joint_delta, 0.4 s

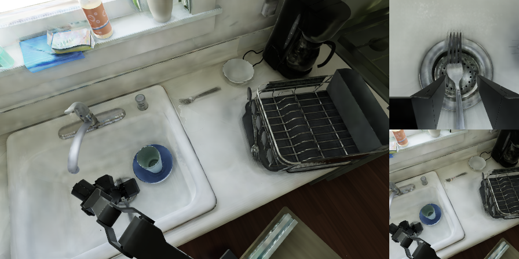R joints 17 156 102 -25 21 32, 496 90 -160, 29 -28 -91, -32 -93 19, 39. Camera 150 -1 750, 34 -32 -88, -68 -73 0

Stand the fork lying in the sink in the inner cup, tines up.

R507523533465499524501
